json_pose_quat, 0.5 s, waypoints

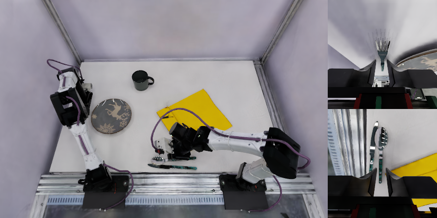R 113 -14 60, -4 51 -86, 99 11 2, 30. L 376 479 12, -12 1 -99, -1 -100 0, 36. Camera -169 26 956, 51 2 -86, 0 -100 -2
{"right": {"position": [0.113, -0.014, 0.060], "rotation": [0.190, -0.643, -0.719, -0.182], "gripper": 0.030}, "left": {"position": [0.376, 0.479, 0.012], "rotation": [0.003, -0.998, 0.003, 0.058], "gripper": 0.036}}

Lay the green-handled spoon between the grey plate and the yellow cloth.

{"right": {"position": [0.109, 0.012, 0.030], "rotation": [0.186, -0.657, -0.708, -0.181]}, "left": {"position": [0.384, 0.479, 0.028], "rotation": [0.007, -0.999, 0.002, 0.036], "gripper": 0.037}}
